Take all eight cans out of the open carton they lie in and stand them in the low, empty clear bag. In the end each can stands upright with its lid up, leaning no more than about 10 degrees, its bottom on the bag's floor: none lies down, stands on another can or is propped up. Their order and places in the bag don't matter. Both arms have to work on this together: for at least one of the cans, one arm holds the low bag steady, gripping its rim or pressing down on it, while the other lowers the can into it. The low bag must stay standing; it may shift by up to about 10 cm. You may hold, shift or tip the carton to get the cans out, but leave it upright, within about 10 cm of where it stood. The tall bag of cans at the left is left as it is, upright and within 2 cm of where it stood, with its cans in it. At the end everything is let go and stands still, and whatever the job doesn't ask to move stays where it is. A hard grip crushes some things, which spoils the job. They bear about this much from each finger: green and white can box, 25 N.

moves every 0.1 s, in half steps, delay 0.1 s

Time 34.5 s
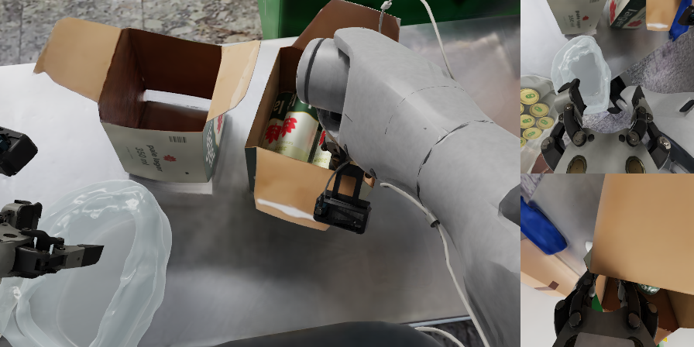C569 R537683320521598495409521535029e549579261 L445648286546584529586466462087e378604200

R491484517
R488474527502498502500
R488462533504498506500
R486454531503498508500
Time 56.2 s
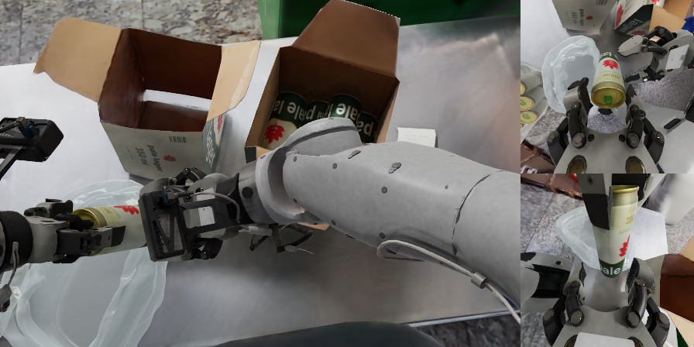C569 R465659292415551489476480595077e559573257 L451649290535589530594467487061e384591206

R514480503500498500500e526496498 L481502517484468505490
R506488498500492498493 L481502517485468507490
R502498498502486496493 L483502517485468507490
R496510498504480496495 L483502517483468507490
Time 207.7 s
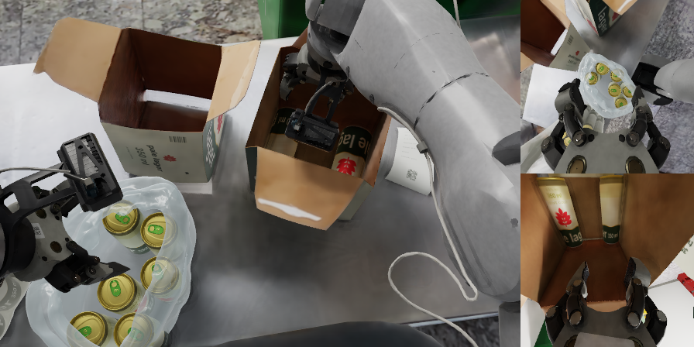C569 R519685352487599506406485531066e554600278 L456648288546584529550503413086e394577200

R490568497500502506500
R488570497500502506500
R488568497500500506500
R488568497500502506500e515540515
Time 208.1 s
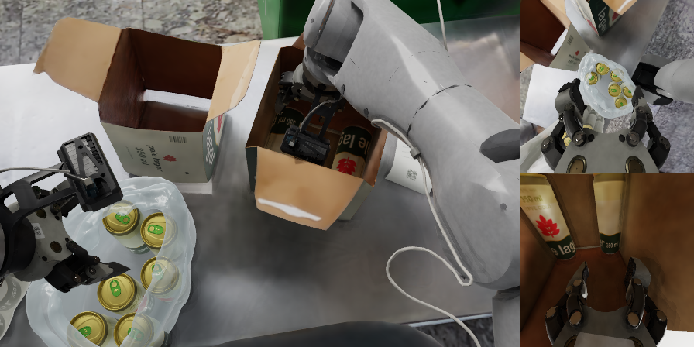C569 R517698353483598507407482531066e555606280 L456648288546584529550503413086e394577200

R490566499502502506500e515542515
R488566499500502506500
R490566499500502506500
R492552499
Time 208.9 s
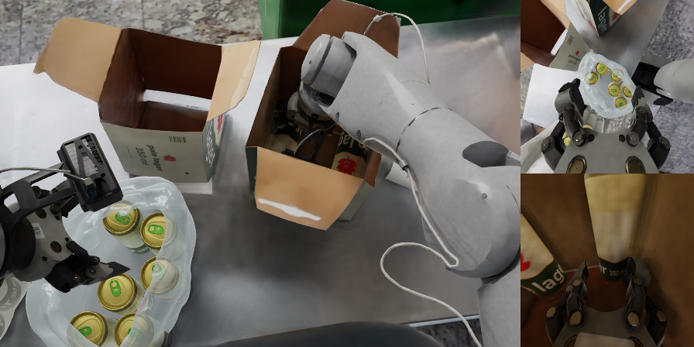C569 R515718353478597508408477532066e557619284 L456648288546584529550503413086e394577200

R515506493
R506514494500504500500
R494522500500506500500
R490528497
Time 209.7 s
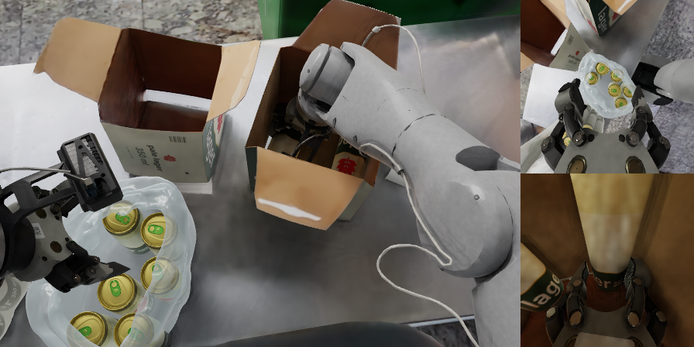C569 R514723354478597510410475536067e556623284 L456648288546584529550503413086e394577200

R496508496498500498479
R496504500498500500484
R498504504498500500484
R500504504500500500484
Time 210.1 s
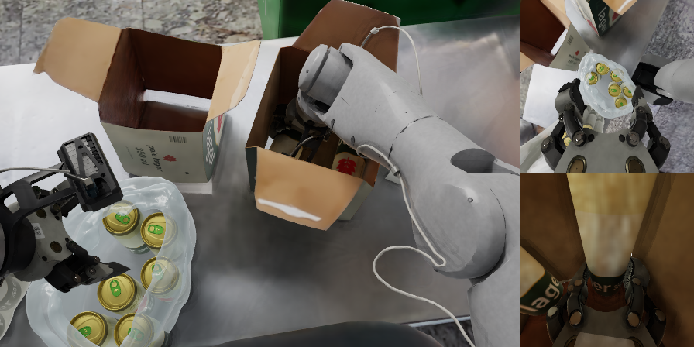C569 R514724354478597509410476536063e555625284 L456648288546584529550503413086e394577200

R500504502
R500504498500498498514
R500504498500500498507
R500504498
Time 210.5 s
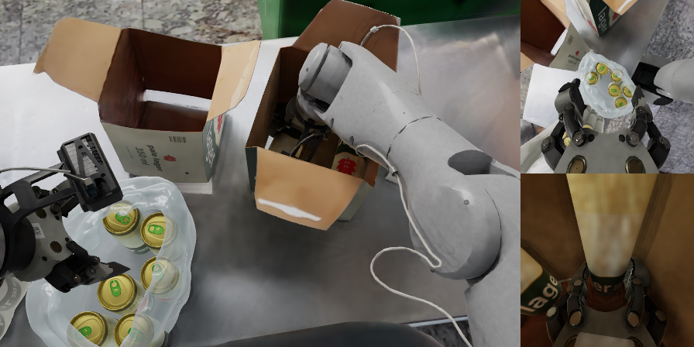C569 R514725354479597509410477536067e555626284 L456648288546584529550503413086e394577200

R496500498
R496500498
hold
R496498496
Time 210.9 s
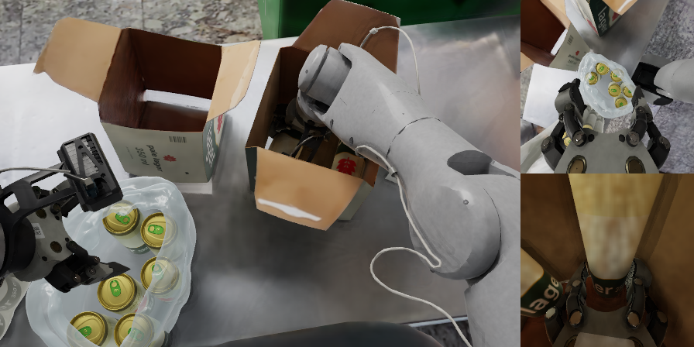C569 R515725354479597509410477536069e555626284 L456648288546584529550503413086e394577200

R497500490
R497500492
R498500496
R498500498498500502463
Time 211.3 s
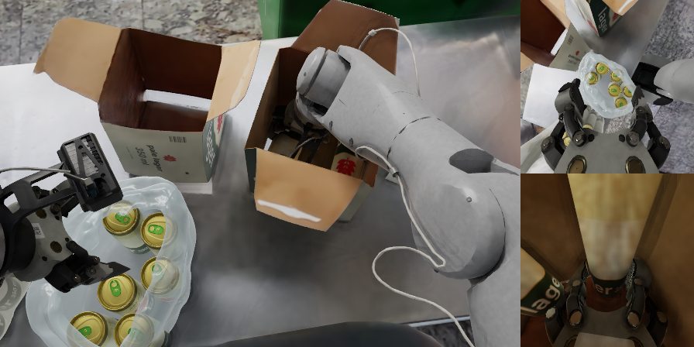C569 R514725353479597510410477536069e555624284 L456648288546584529550503413086e394577200

R498500498498500502463
R500502498500500500470
R500502498500500500470
R500498498500500500470
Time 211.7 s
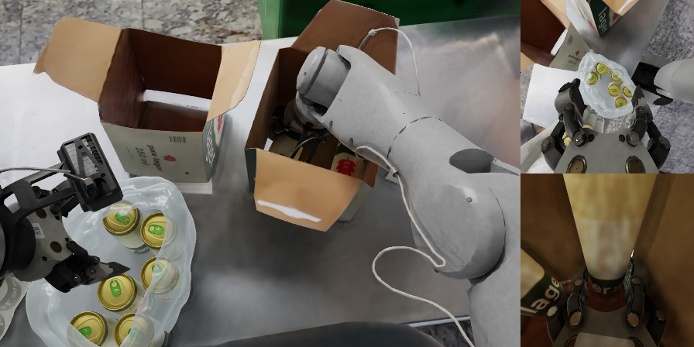C569 R514725353479597509410477536062e555624284 L456648288546584529550503413086e394577200

R500496498
R502492498
R502488500
R502484504
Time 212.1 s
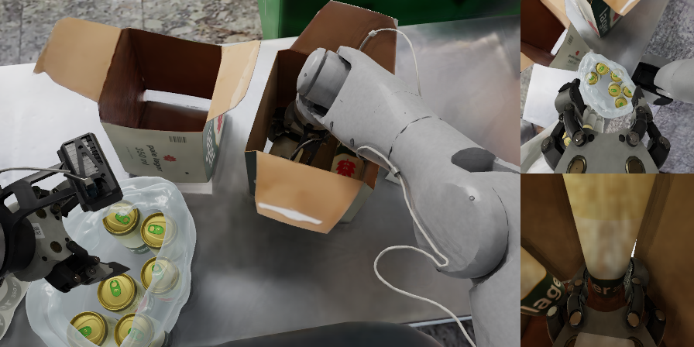C569 R514724352479597509410477536062e556623284 L456648288546584529550503413086e394577200

R500480506
R502478506
R502476506
R504468504
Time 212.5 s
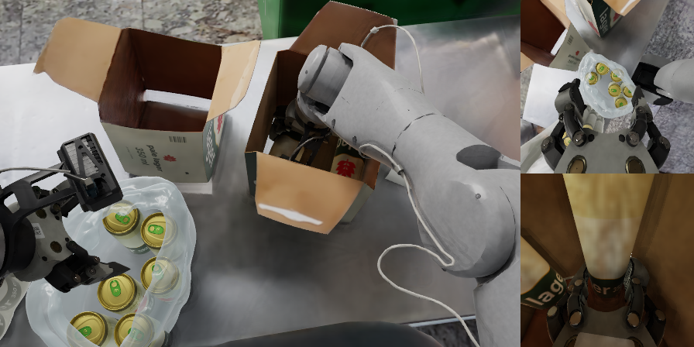C569 R514722352479597509410477536062e556621284 L456648288546584529550503413086e394577200

R504462504
R508448505500498496490
R510438503499496492490
R512430507499496490490e503466492
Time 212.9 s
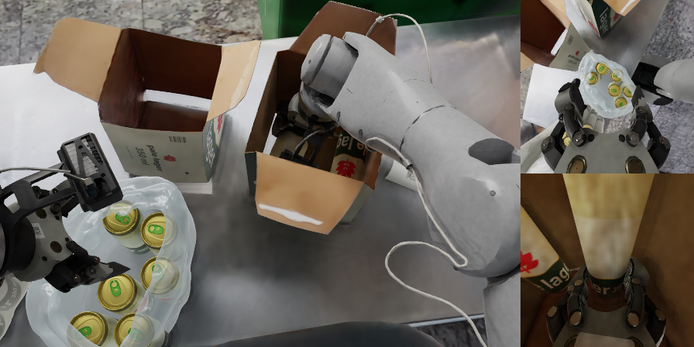C569 R516715351481598507409479536062e557616283 L456648288546584529550503413086e394577200

R510430505499496490490e503468492
R508430507500496494490
R512430507501494492490
R512430505501496490490
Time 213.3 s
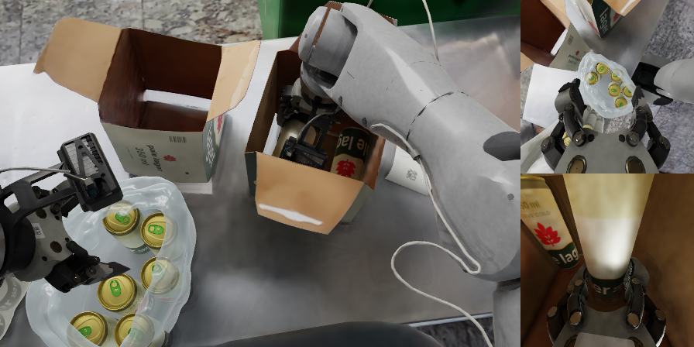C569 R518703350487599503407487533062e556610282 L456648288546584529550503413086e394577200

R510430507501496490490
R508430507503496492490
R507432509504498494490
R508430505502500494490
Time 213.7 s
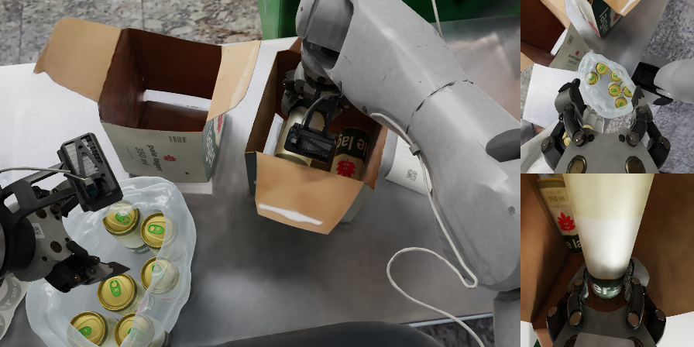C569 R520690350493600502405493531062e554604279 L456648288546584529550503413086e394577200

R508430505502500494490
R506430506504498494490
R508430507504498494490
R506430506504500494490
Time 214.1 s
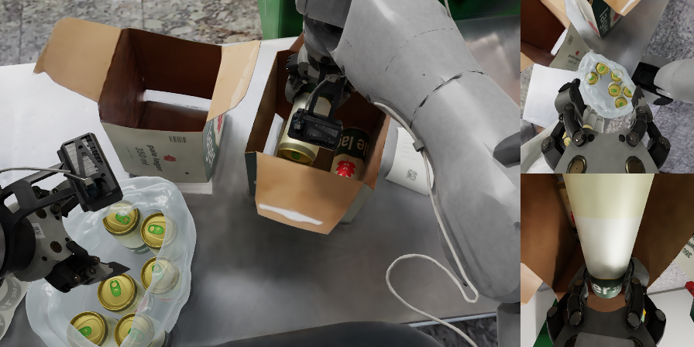C569 R522678349497600501405496530062e553599277 L456648288546584529550503413086e394577200

R506430506504500494490
R506430504504498494490
R508430507504498494490
R506454506
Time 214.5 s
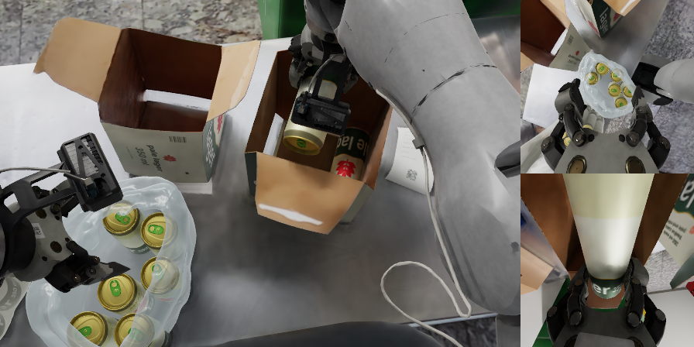C569 R523664349501600501404500529062e551595275 L456648288546584529550503413086e394577200

R501480508
R502494504
R500494504
R502494504
R502494504
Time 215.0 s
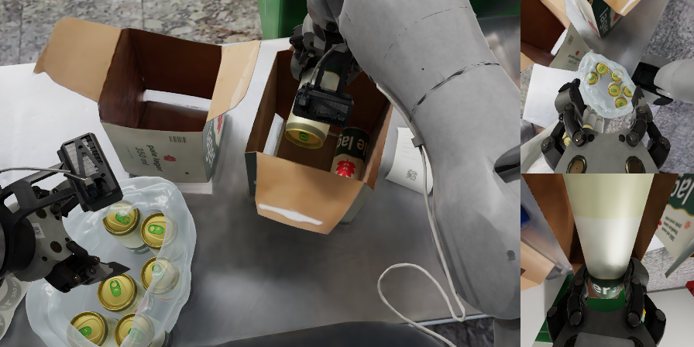C569 R523662349501600502404500529062e550595274 L456648288546584529550503413086e394577200

R502496502
hold
hold
hold
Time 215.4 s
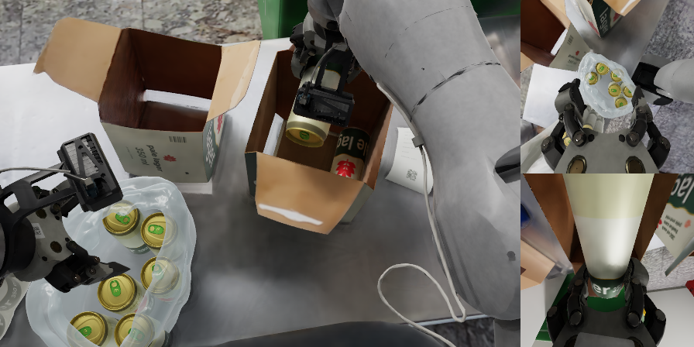C569 R523662350501600503404501529062e550594274 L456648288546584529549503413086e394577200

hold
R479494481495508510490
R461490461489516519490
R451486453484518525490
R455486455484518523490
R455486455486518523490
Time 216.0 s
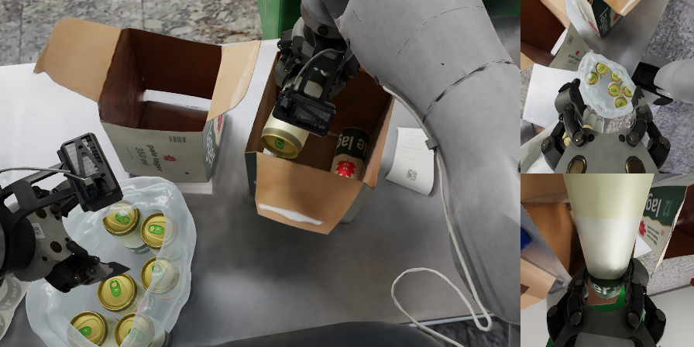C569 R515660342488599495409491540062e553591272 L456648288546584529549503413086e394577200

R453486453486518523490
R453486451484518523490e513472483
R453488453484518525490e507472480
R461492455485520521490
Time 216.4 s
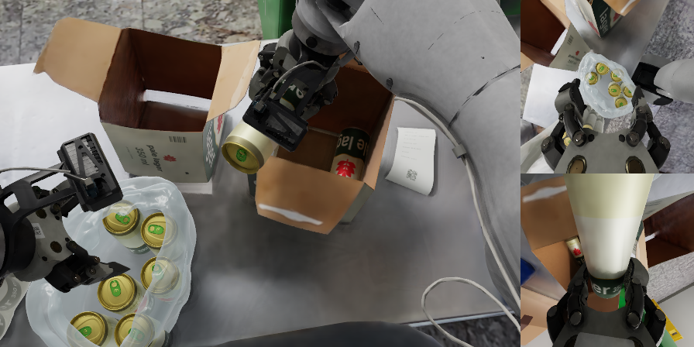C569 R505657333470595488418481553062e557586270 L456648288546584529549503413086e394577200

R459494453483520521490
R455496453484518525490
R455498451484518525490e502474476
R457500451482518525490e492474473
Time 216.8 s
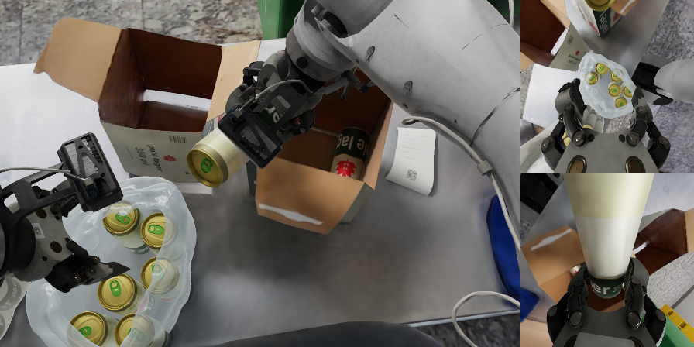C569 R495657324452586484430474567062e560581266 L456648288546584529549503413086e394577200

R461506455485518521490
R459508453483520521490
R457508451482520523490
R457508453482520523490
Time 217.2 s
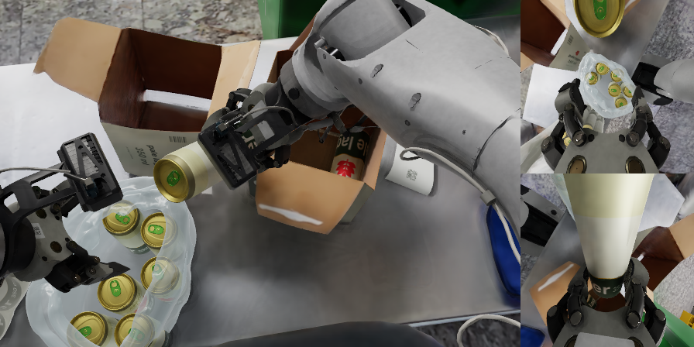C569 R486657314436574482446472579062e559577262 L456648288546584529549503413086e394577200

R459508451482518523490
R457506453484518525490
R455506451482520525490
R457510453483518521490
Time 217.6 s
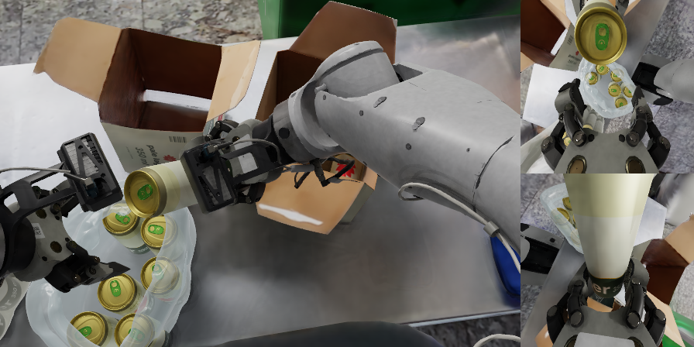C569 R477659306421560486463473589062e560575260 L456648288546584529549503413086e394577200

R455512455485514519490e517510513
R457518461489508513490e511514519
R462518467491504509490
R468518476496502506490
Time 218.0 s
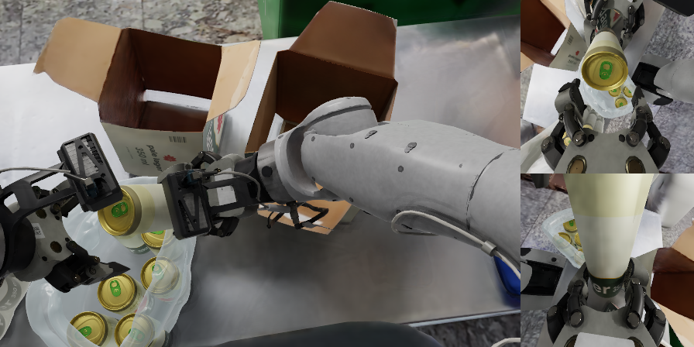C569 R468662298414550489474477594062e561577262 L456648288546584529549503413086e394577200

R481510483
R485508487
R483510491
R483512487
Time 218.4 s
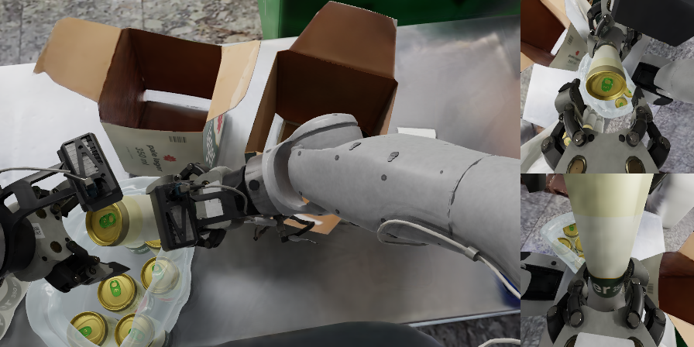C569 R465664296413548489475477594062e559578263 L456648288546584529549503413086e394577200

R485508489
R487506491
R487506491e503508508
R486506493e503508508
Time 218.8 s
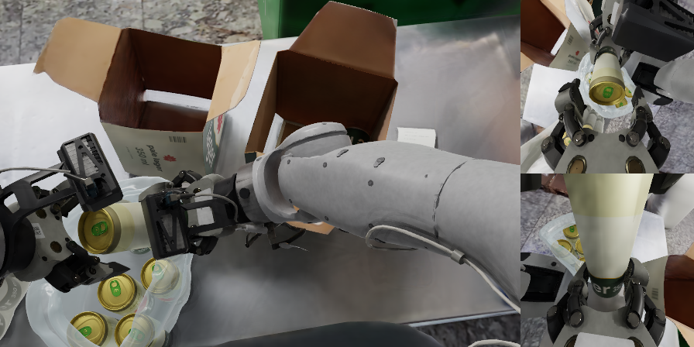C569 R462666294413549489475477594062e557579263 L456648288546584529549503413086e394577200

R488502493
R490502497
R494500498
R496498498
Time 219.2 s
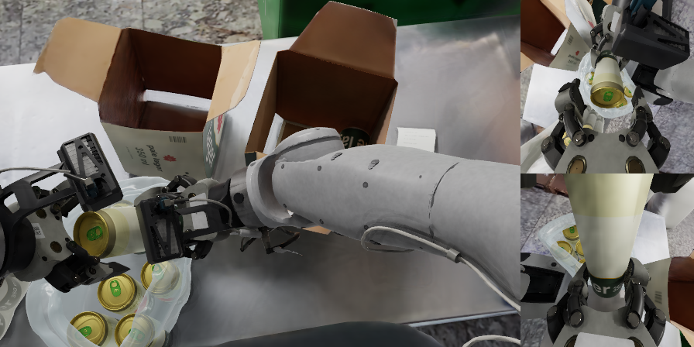C569 R461668293413548488475478594062e557580264 L456648288546584529549503413086e394577200

R496498500
R496498500
R496496498
R498496498
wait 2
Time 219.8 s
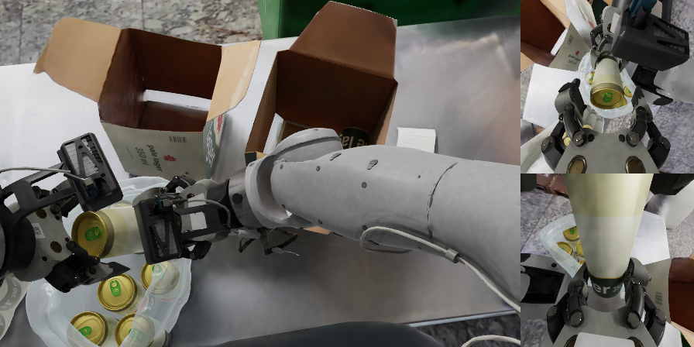C569 R460667293413548488475478594062e557580264 L456648288546584529549503413086e393577200

hold
L496504500502500500460
L494506502502500500460
L496504500502500498460
L498502500500498498472
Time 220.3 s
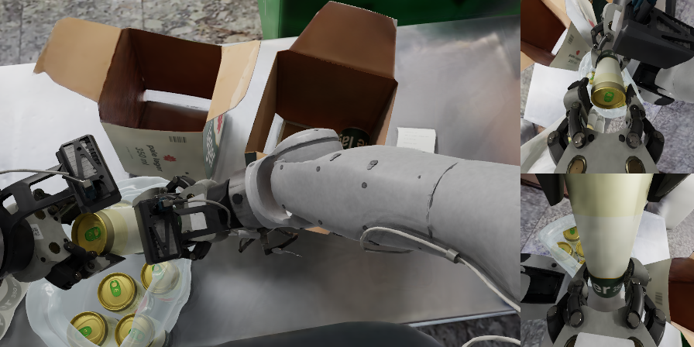C569 R460667293413548488475478594062e557580264 L455648288546584529549504413061e393577200

L498502500500498500472
L498502502500498500472
hold
R500500502500500500517
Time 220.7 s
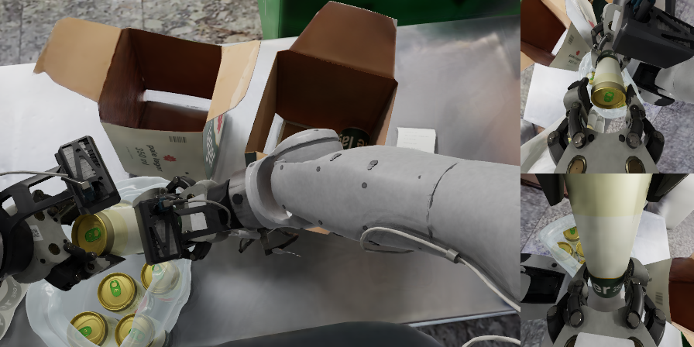C569 R460667293413548488475478594061e557580264 L455648288546584530549504413061e393578200

R500500502500500500517
R500500500500500500514
R502506500 L504496500
R502506500 L504496500
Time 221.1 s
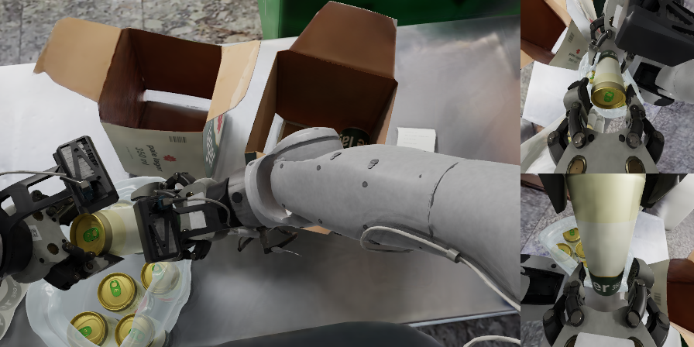C569 R460666293413547488475478594077e557580264 L455649288545584530550503414061e393578200

R502506498 L504498500
R502506500 L502498500
R502504500
hold
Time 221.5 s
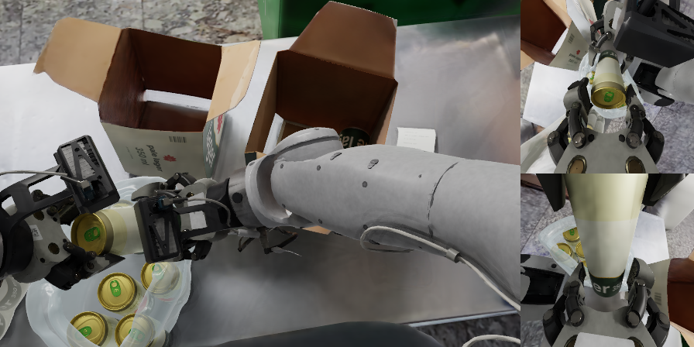C569 R460667293413547488476478594077e557580264 L455649288546584530550503414061e393578200

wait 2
R506494500
R514486501
R516478503
R516476503
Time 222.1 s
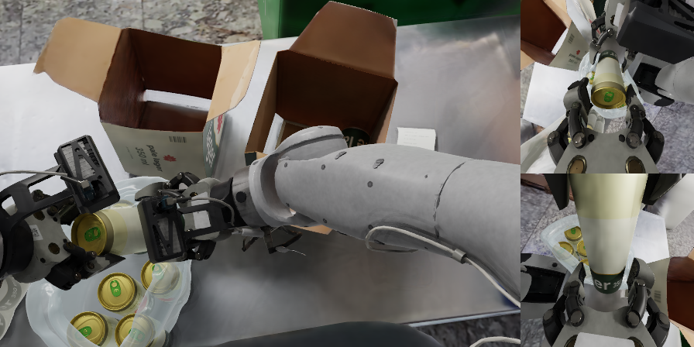C569 R462665293413548488475478594077e559579263 L455649288546584530550503414061e393578200

R516476503
R518476503
R518478505502500498500
R518478507
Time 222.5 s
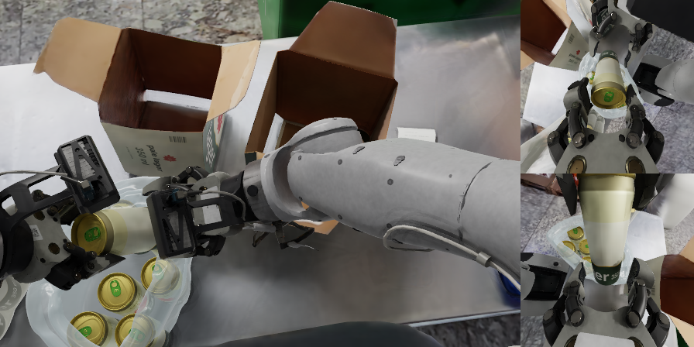C569 R465662293413548488475478594077e561576262 L455649288546584530550503414061e393578200

R525484516504496494488e526496496
R535490522507490490488e528500500
R540488535511486487493
R547496543515484481500
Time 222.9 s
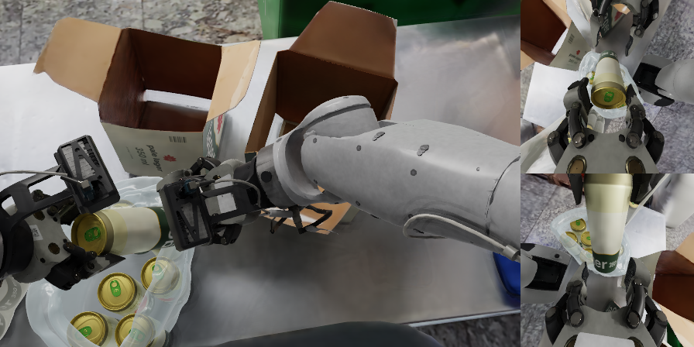C569 R471660296418555485467477592067e565575261 L455649288546584530550503413061e393578200

R549496549517484479500
R549496549515482479500e515512513
R549498549515482479500e517516517
R547498549515482481500
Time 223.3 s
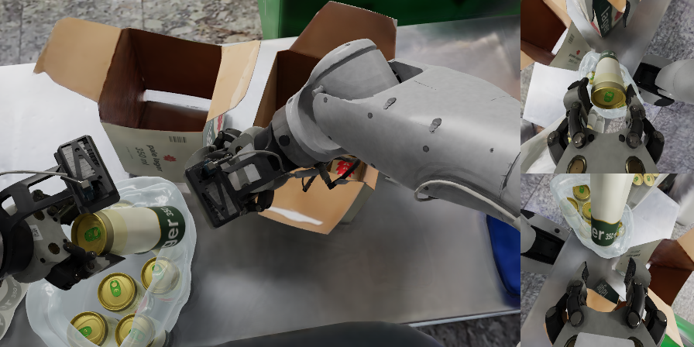C569 R483661305431570481450474583066e566576262 L455649288546584530550503413061e393578200

R547498547515482481500
R547498547515482481500
R547498545515480479500
R545498545513480479500
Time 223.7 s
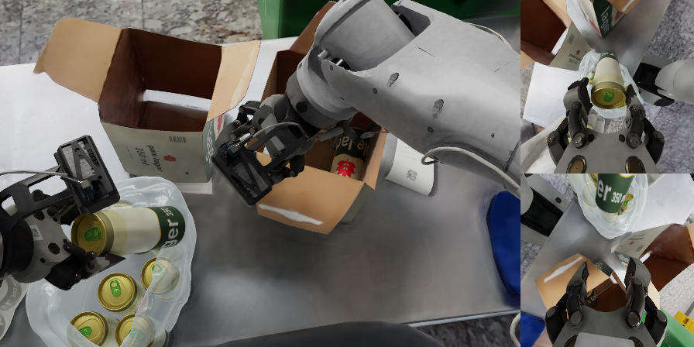C569 R494661314447583481434474571066e567579265 L455649288546584530550503413061e393578200

R545500545513482481500e470508506
R545502545515482481500e460502501
R551504546518480475500
R549502545516480477500
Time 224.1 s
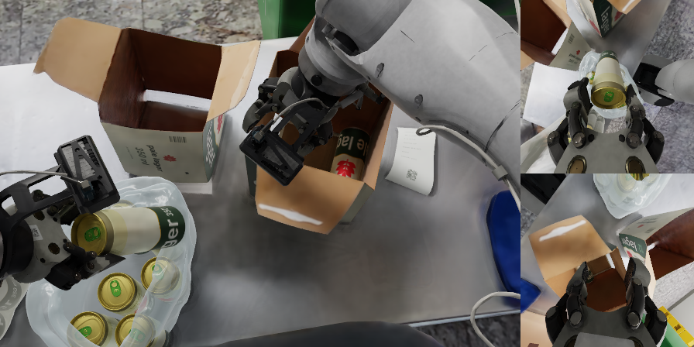C569 R506662325466593485419480556066e561581266 L455649288546584530550503413061e393578200

R547504543514482477500
R549504543516482477500e462508501
R543504539513482479500e462506499
R540504533511486481500
